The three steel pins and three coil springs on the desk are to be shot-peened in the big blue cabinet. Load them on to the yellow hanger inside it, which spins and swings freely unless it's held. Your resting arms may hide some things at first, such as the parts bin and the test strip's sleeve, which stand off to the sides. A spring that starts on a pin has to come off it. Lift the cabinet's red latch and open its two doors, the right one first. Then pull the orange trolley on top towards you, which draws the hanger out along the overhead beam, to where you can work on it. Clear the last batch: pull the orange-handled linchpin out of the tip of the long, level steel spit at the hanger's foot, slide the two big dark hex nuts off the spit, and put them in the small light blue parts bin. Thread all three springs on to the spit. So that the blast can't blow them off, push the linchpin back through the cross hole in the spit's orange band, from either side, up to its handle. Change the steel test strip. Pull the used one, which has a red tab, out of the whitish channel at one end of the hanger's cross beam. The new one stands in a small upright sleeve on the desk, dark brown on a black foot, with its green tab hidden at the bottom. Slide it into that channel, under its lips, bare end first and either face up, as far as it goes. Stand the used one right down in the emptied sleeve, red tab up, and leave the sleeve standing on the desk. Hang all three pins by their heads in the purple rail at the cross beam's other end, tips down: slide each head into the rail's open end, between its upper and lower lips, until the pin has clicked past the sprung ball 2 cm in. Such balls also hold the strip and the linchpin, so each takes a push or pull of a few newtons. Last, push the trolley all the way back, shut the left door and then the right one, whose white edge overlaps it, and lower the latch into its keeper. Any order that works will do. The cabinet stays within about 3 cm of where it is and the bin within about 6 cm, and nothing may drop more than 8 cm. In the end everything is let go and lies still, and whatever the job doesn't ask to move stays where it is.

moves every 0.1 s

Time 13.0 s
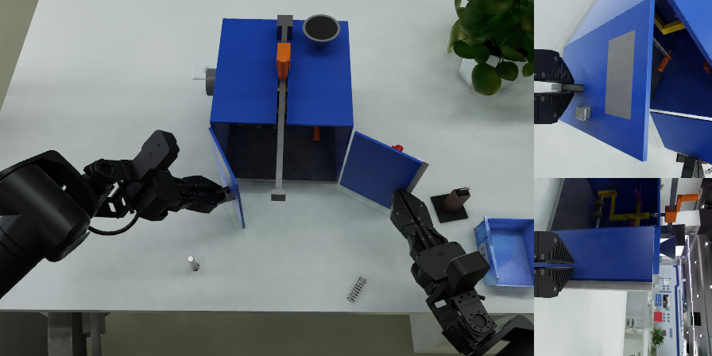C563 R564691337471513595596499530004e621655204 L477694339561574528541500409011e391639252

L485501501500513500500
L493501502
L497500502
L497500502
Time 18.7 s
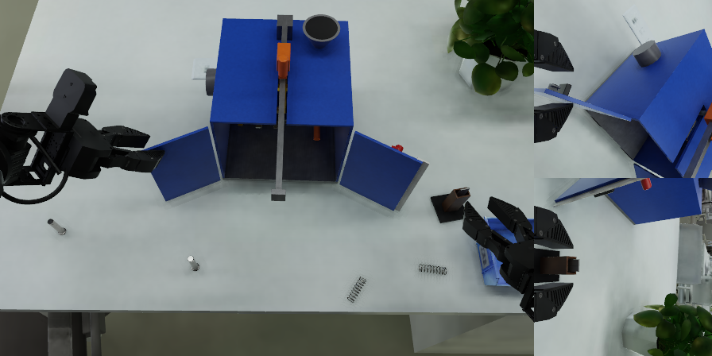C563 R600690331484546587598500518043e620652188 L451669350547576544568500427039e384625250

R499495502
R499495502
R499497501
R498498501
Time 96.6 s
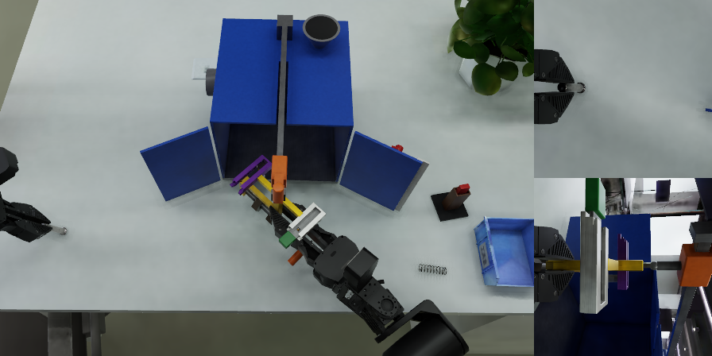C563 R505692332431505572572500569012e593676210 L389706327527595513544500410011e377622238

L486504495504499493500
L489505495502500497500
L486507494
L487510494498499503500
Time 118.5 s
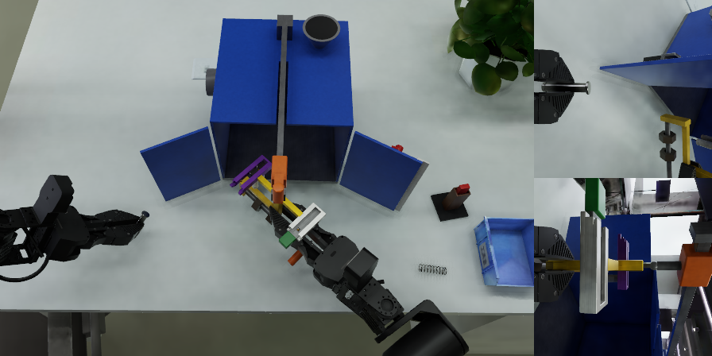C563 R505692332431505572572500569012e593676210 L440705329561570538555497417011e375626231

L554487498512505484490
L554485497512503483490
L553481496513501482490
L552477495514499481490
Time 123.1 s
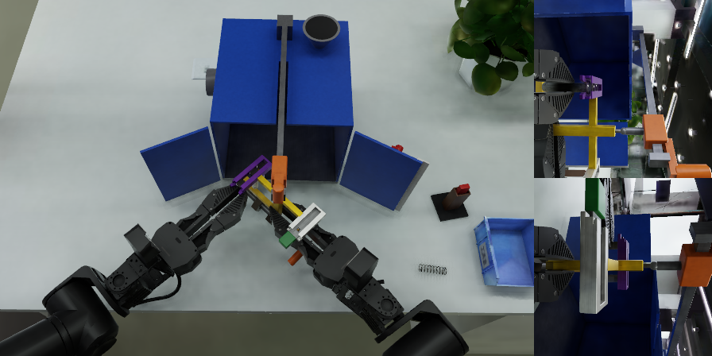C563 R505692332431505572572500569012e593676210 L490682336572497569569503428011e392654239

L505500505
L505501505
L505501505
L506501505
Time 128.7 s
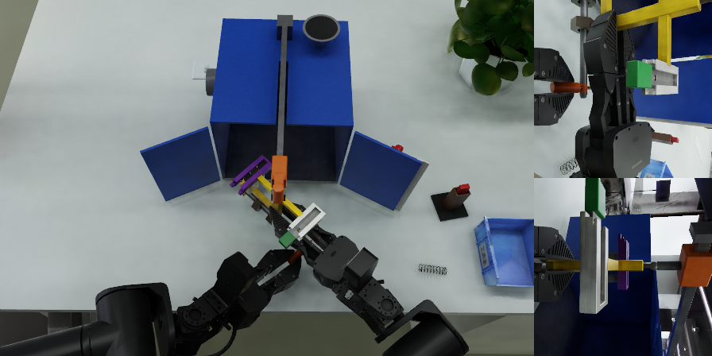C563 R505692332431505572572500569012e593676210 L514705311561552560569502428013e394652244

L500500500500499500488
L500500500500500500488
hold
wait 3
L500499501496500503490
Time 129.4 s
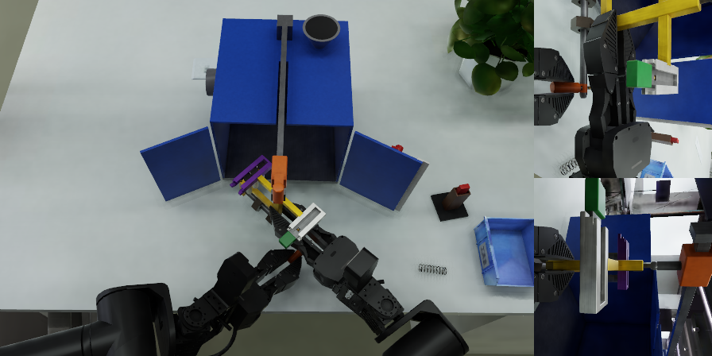C563 R505692332431505572572500569012e593676210 L514705311561553560569502428013e394652245

L500499501493500507490
L500499501492500509490
L500499501492500509490
L500500501495500506490
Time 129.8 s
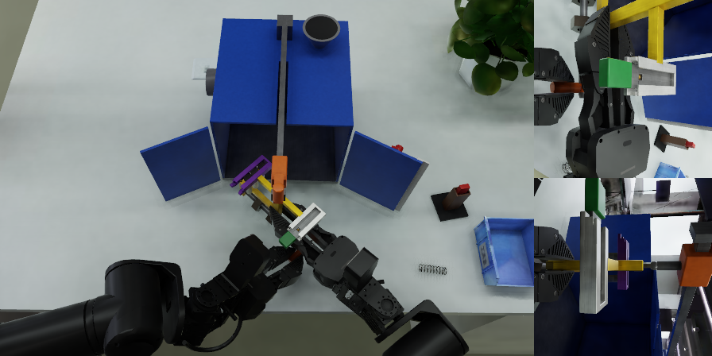C563 R505692332431505572572500569012e593676210 L514704311554565554569502428013e397649251

hold
L496502498
L494502496
L495502496
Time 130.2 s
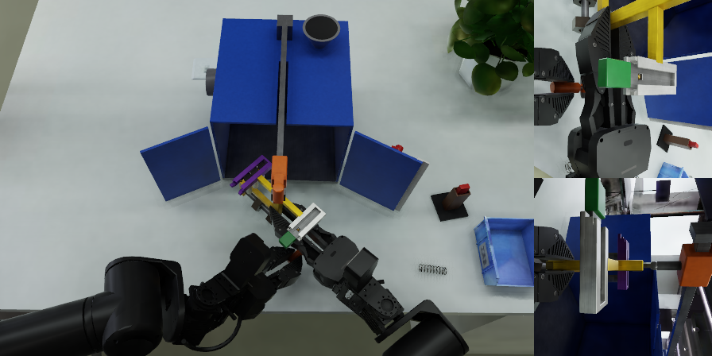C563 R505692332431505572572500569012e593676210 L514704311554565553569502428013e397649251

L495502495
L494502494
L495502495
L495502495
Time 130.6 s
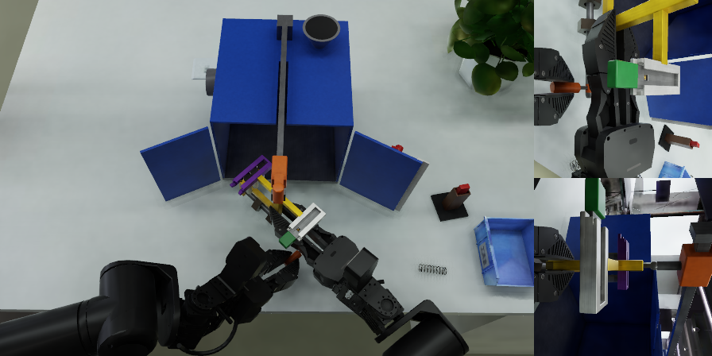C563 R505692332431505572572500569012e593676210 L512704309554566553569502428013e395648250

L494502494
L495502495
L496502495
L495502495
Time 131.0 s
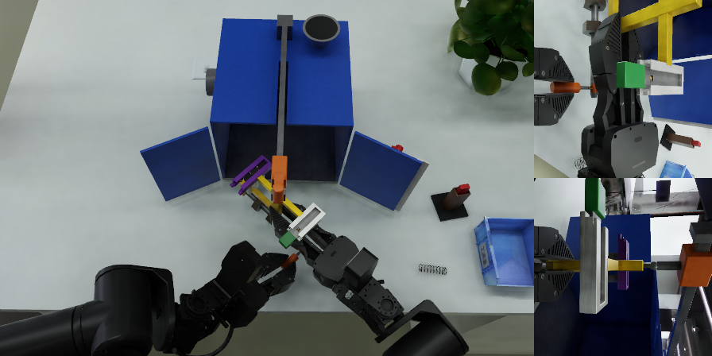C563 R505692332431505572572500569012e593676210 L510704308554566553569502428014e394647248

L495502496
L496501495
L496500494
L497500495
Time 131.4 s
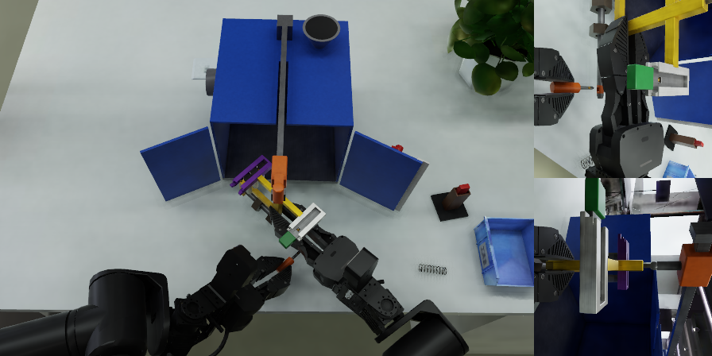C563 R505692332431505572572500569012e593676210 L508704306553566553569502428014e392647247

L499500497
hold
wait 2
L489502492502500498490
L479503486503500496490
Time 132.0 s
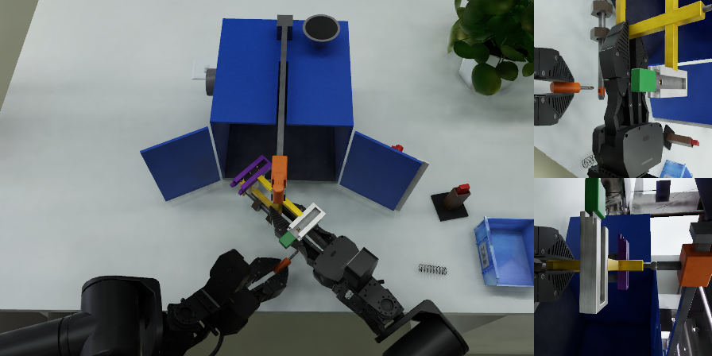C563 R505692332431505572572500569012e593676210 L505704305555563555569502428014e389645244

L469509488500500497490
L469509496
L474507502
L480509501500499499490
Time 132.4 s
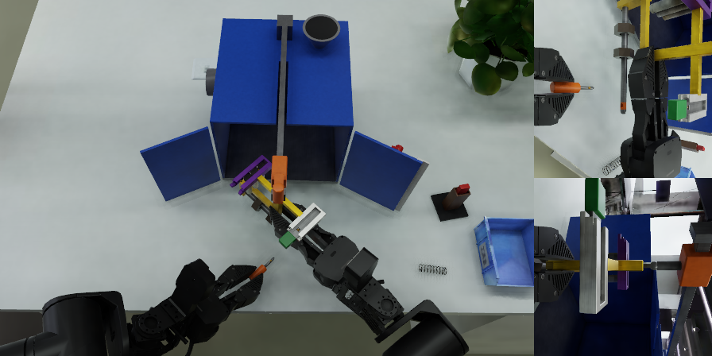C563 R505692332431505572572500569012e593676210 L495707303557562555569501428014e382640236

L483509501
L483510500
L487507501
L492504501
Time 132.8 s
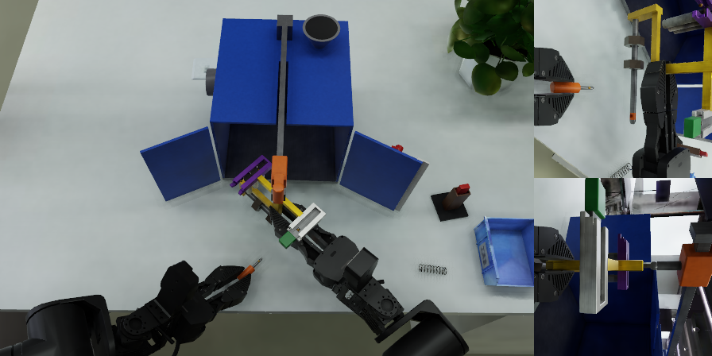C563 R505692332431505572572500569012e593676210 L489709304557561555570500428014e380638233

L496506500
L499507500
L499509500
L500508500
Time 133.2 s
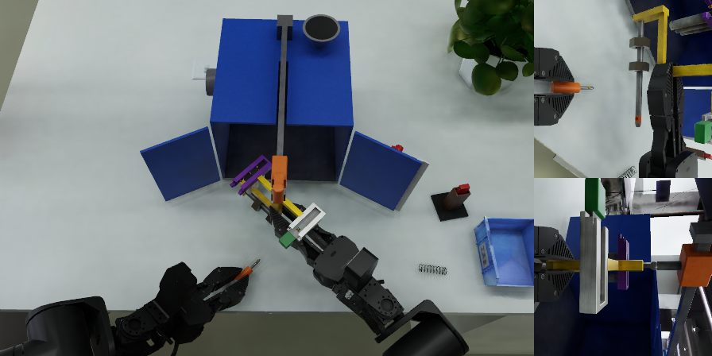C563 R505692332431505572572500569012e593676210 L488712304556561555570500428014e380639232

L499508500
L500507499
L500504500
hold
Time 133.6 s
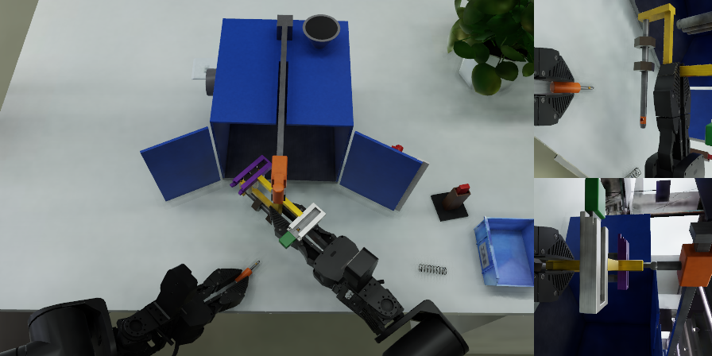C563 R505692332431505572572500569012e593676210 L488714304556562555570500428014e380640232

hold
hold
L500500500500500500517
L500500500500500500517
L500500500500500500515
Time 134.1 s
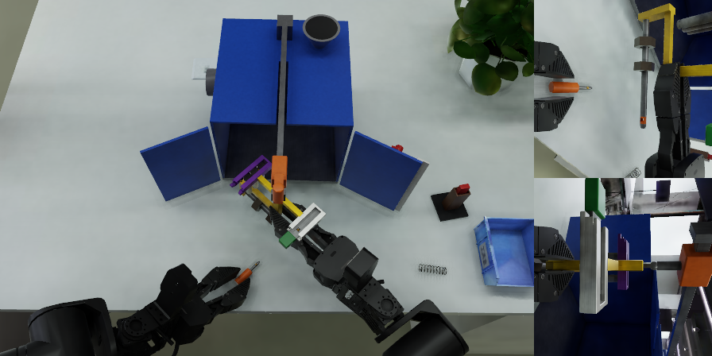C563 R505692332431505572572500569012e593676210 L488714304556562555570500428025e380640232

L500500500500500500507
hold
hold
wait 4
L497480499502500498500
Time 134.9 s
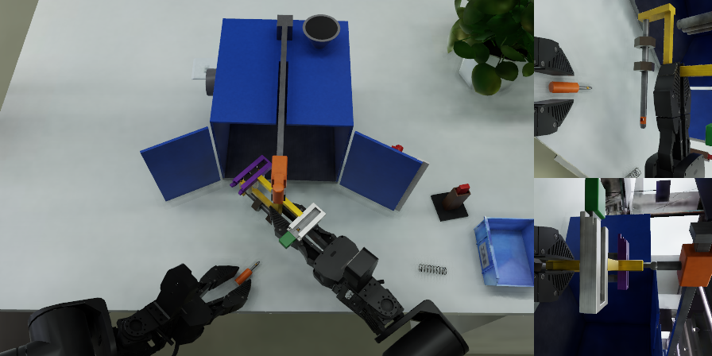C563 R505692332431505572572500569012e593676210 L488713304557561555570500428029e380639232

L493460497504500496500
L500450514513501488500
L509451528520501482500
L511463532520500481500
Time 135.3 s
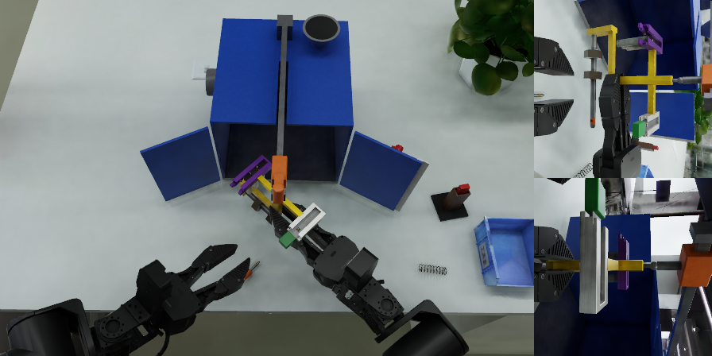C563 R505692332431505572572500569012e593676210 L489695309566541563569501427029e377636229

L514466533519500481500
L520476534515499485500
L525483535512499488500
L525490529507500493500
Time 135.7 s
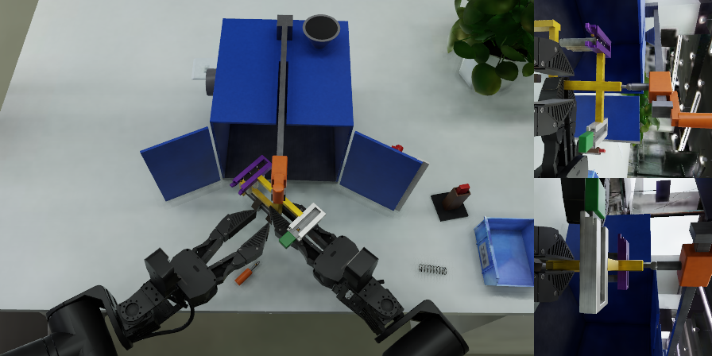C563 R505692332431505572572500569012e593676210 L500683323572508568569501427029e388650236

L520497526503499498500
L519498525
L520497524
L511498515
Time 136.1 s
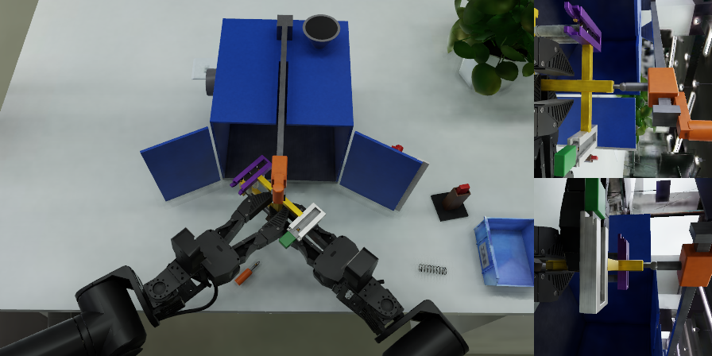C563 R505692332431505572572500569012e593676210 L508683331572506569569501428029e395655242

L502498506
L499500502
hold
L499500501500500500470
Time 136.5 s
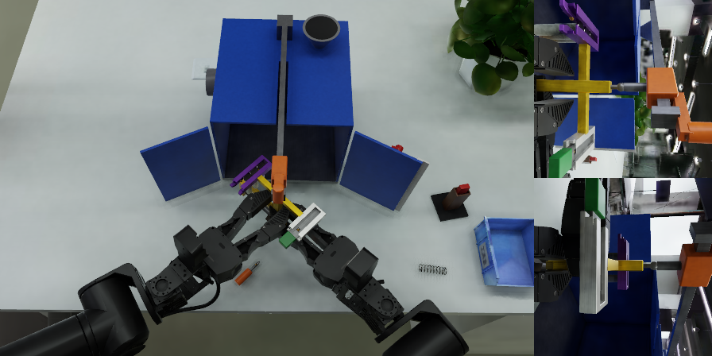C563 R505692332431505572572500569012e593676210 L509683332572506569569501428026e396656242

L499500501500500500470
L499499502500500500479
L500499501500500500487
L500499501500500500487
L500499501500500500487
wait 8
R500500500500500500539
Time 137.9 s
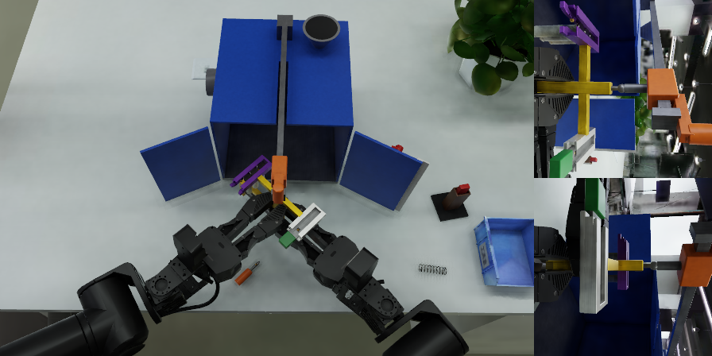C563 R505692331431505572572499569015e593676210 L508683332572506569569502428014e396656242

R500500500500500500539
R501500501500500500533
R503500502500501500515
R503500502500501500505
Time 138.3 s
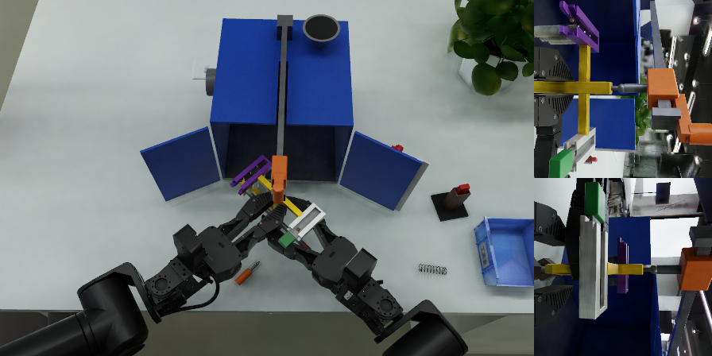C563 R504692331430505572572500570049e593676210 L508683332572506569569502428014e396656242

R503500502
R503500502
R503500502
R503500502
R502500502
R502500501
R508508495494501494500
R514516489489502487500
